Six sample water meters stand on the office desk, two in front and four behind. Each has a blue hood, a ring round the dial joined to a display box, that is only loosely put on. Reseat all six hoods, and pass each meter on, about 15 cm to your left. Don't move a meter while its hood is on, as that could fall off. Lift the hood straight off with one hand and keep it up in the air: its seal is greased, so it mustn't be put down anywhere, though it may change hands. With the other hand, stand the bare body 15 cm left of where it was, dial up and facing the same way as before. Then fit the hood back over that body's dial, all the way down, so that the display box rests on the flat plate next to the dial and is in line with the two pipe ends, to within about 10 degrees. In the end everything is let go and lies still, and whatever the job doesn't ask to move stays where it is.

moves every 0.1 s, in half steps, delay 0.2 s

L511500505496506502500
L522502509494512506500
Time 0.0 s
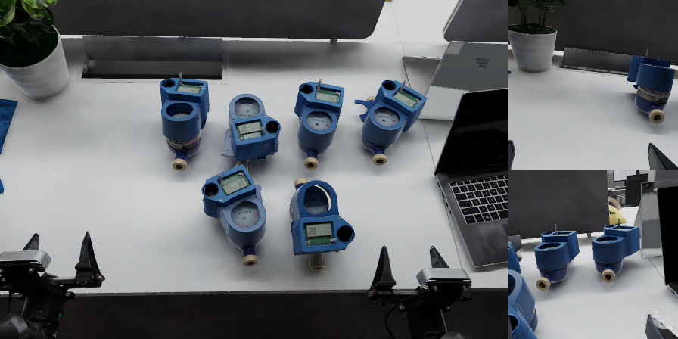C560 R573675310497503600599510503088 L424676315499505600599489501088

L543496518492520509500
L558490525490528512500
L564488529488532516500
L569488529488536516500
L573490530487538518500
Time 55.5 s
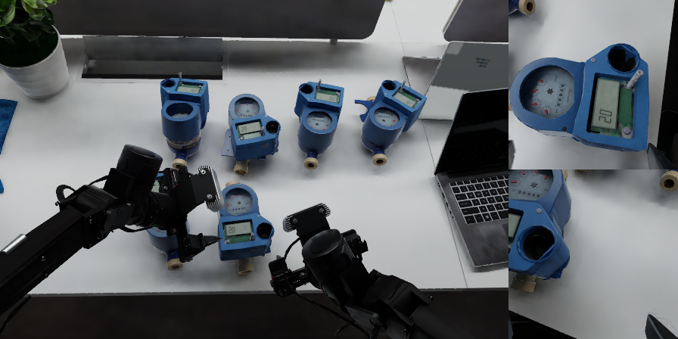C560 R528683312476577559592500538087 L488680329568569525533502406087

L470496581500454500500
L470498581498454499500
L469498580499454497500
L468498577501454498500
L469496580501454498500
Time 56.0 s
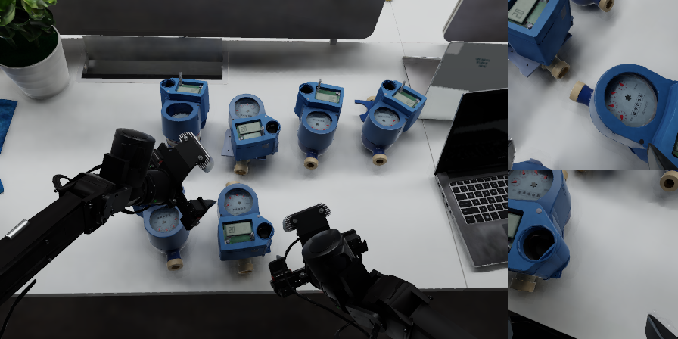C560 R528683312476577559592500538087 L481679345556569545562501422087

L469496580501452498500
L467496578501452498500
L465496577501452498500
L465496577501452498500
L465496575501454498500
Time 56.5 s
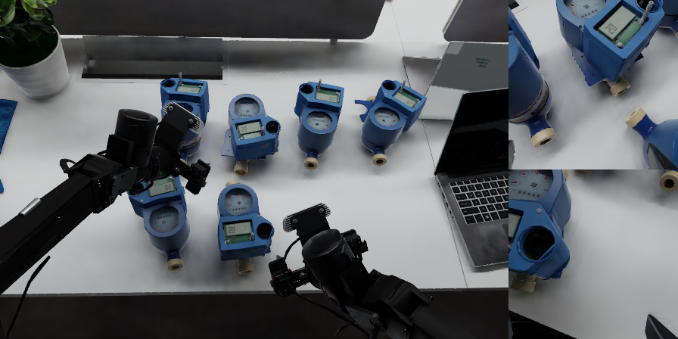C560 R528683312476577559592500538087 L475678362539568562584500446087

L467498567498458499500
L473500549498468499500
L476504537500472500500
L480502532500476500500
L481500530499478502500
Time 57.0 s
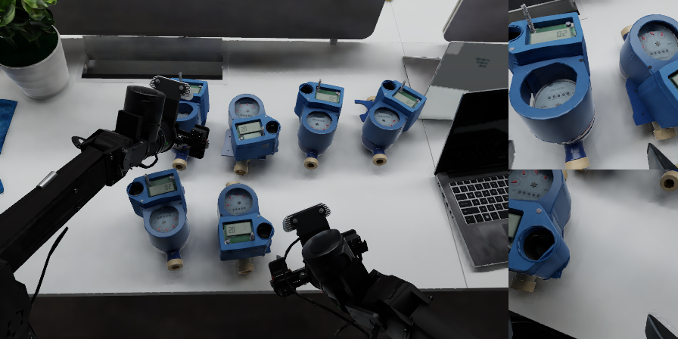C560 R528683312476577559592500538087 L470677376523568570595499470087

L483502527499480502500
L483504520501484503500
L485504516501486503500
L487502518502486501500
L485502519502486501500
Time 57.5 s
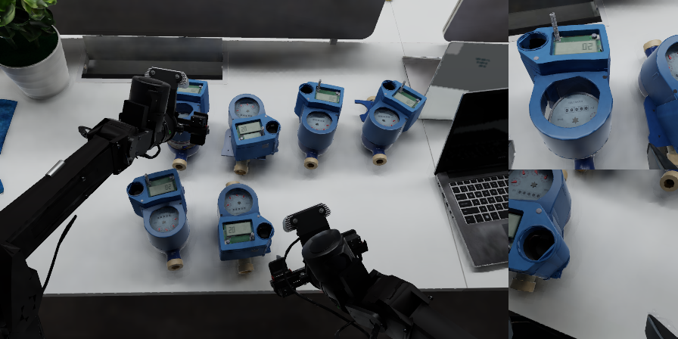C560 R528683312476577559592500538087 L468677380515569571598499480087

L485502519500486500500
L489502514499488502500
L490502508501492503500
L491504504501494503500
L491504504
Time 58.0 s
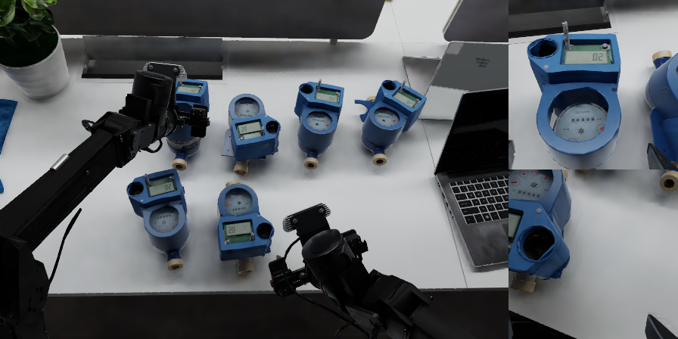C560 R528683312476577559592500538087 L467676383511568572599498486087

L492504505
L492504505
L493504503
L496502502
hold
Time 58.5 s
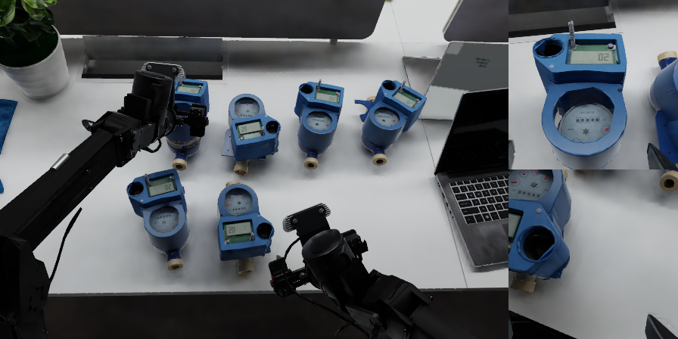C560 R528683312476577559592500538087 L466677383510568572599499488087

hold
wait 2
L501520506
L504540512503500499500
L507554519
L507554526
